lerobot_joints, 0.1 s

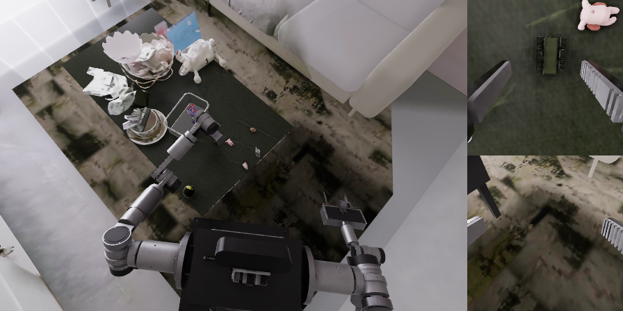R joints 65 -68 -68 -137 27 64 3, 320 -412 115, 79 -3 -61, -2 -100 2, 92. L joints -138 -97 128 -63 -24 94 0, 570 186 68, 15 -13 -98, -63 -78 1, 57. Camera 60 49 1223, 34 2 -94, 11 -99 2
{"right_j1.pos": 65.3, "right_j2.pos": -68.4, "right_j3.pos": -68.4, "right_j4.pos": -137.5, "right_j5.pos": 27.3, "right_j6.pos": 63.9, "right_j7.pos": 3.2, "right_grip.pos": 100, "left_j1.pos": -138.0, "left_j2.pos": -97.3, "left_j3.pos": 128.0, "left_j4.pos": -62.9, "left_j5.pos": -24.4, "left_j6.pos": 93.9, "left_j7.pos": 0.4, "left_grip.pos": 62}

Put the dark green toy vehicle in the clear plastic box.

{"right_j1.pos": 65.3, "right_j2.pos": -68.4, "right_j3.pos": -68.4, "right_j4.pos": -137.5, "right_j5.pos": 27.3, "right_j6.pos": 63.9, "right_j7.pos": 3.2, "right_grip.pos": 100, "left_j1.pos": -137.3, "left_j2.pos": -98.1, "left_j3.pos": 128.8, "left_j4.pos": -59.1, "left_j5.pos": -24.2, "left_j6.pos": 89.9, "left_j7.pos": 2.3, "left_grip.pos": 63}
